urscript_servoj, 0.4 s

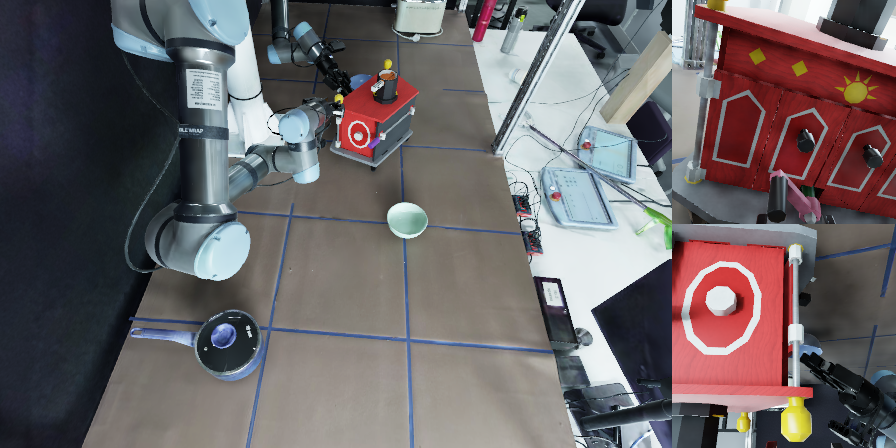R joints 26 -89 115 -6 98 194, 328 -146 294, 26 88 -39, -96 28 0, 39. L joints -10 -102 -98 -170 -58 -44, 369 123 143, 64 -62 -45, -57 -78 27, 39. Camera 404 -1125 1024, -3 57 -82, 100 7 1
servoj([0.4498, -1.5530, 2.0079, -0.1132, 1.7186, 3.3940]) # right
rq_move(141) # right
servoj([-0.1681, -1.7764, -1.7165, -2.9585, -1.0130, -0.7621]) # left
rq_move(143) # left

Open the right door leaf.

servoj([-0.1408, -1.7863, -1.8066, -2.8363, -0.9834, -0.7729]) # left
rq_move(144) # left
